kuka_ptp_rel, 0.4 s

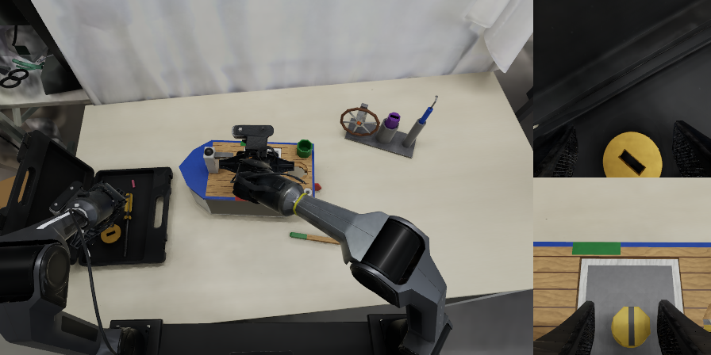R joints 46 118 -92 -40 53 76, 395 5 172, 63 -5 -78, -7 -100 0, 41. L joints 3 100 -43 48 41 -98, 279 419 76, 8 50 -86, 89 -42 -16, 65. Camera 0 -11 866, 45 0 -90, -3 -100 -1

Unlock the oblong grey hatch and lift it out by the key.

R: PTP_REL {A1 -1.14, A2 2.43, A3 -3.45, A4 5.78, A5 2.61, A6 -5.28}
R: GRIP(41.9)
L: GRIP(65.2)
